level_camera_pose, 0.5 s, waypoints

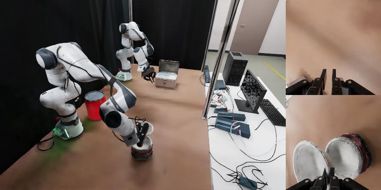R -25 679 655, 27 81 52, -35 59 -73, 8. L 96 648 1341, 42 90 9, -88 43 -20, 14. Camera 875, 0 51 86, 100 0 0
R494670414527581552465559427008 L524662585542590509412543480014

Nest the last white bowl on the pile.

R493671410527581552465559427008 L524662585542590509412543480015
